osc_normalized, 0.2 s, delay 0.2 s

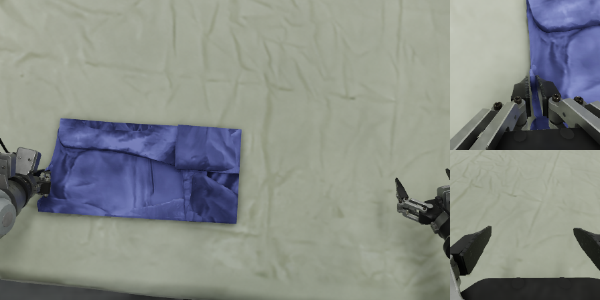R 422 -332 148, 78 22 -58, 27 -96 1, 100. L 388 435 25, 41 -3 -91, -7 -100 0, 9. Camera 145 28 1304, 25 2 -97, 8 -100 0

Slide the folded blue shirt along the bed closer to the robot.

[0.000, 0.000, 0.000, 0.000, 0.000, 0.000, -1.00, -0.002, -0.001, 0.000, 0.000, 0.000, 0.000, 0.61]
